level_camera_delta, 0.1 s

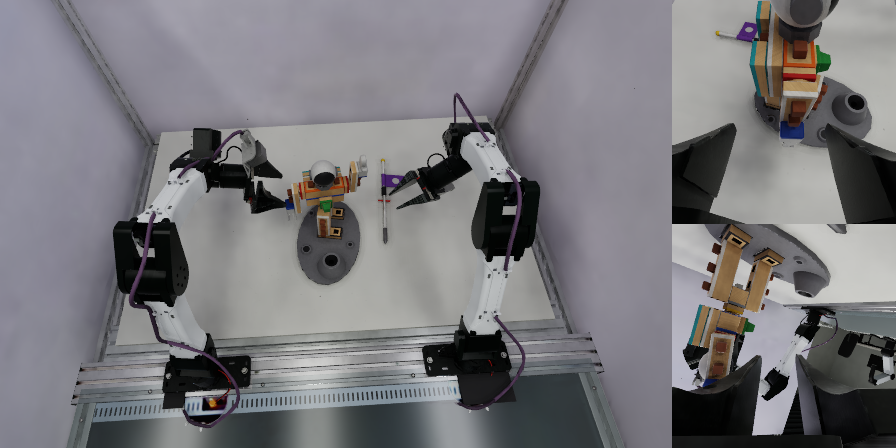R 149 812 546, -72 68 -14, 45 30 -84, 37. L -147 792 568, 94 30 16, 17 -4 -98, 90. Camera 974, -1 86 51, 100 1 0

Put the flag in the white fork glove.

R519537489506482473499 L489485489511499486501
